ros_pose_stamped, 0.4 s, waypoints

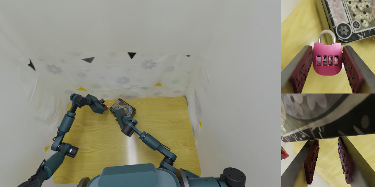R 475 122 66, 40 48 -78, -79 -26 -56, 20. L 554 204 98, 12 -48 -87, -83 -53 17, 31. Camera 63 -34 1166, 48 -3 -88, -8 -100 -1
right_pose: {position: {x: 0.4747, y: 0.1220, z: 0.0663}, orientation: {x: -0.791, y: 0.514, z: -0.039, w: 0.328}}
right_gripper: {position: 0.0195}
left_pose: {position: {x: 0.5545, y: 0.2037, z: 0.0978}, orientation: {x: 0.858, y: -0.448, z: 0.169, w: 0.189}}
left_gripper: {position: 0.0307}

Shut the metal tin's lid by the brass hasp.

right_pose: {position: {x: 0.4806, y: 0.1178, z: 0.1023}, orientation: {x: -0.778, y: 0.532, z: 0.020, w: 0.334}}
right_gripper: {position: 0.0150}
left_pose: {position: {x: 0.5545, y: 0.2038, z: 0.0977}, orientation: {x: 0.858, y: -0.448, z: 0.168, w: 0.189}}
left_gripper: {position: 0.0202}
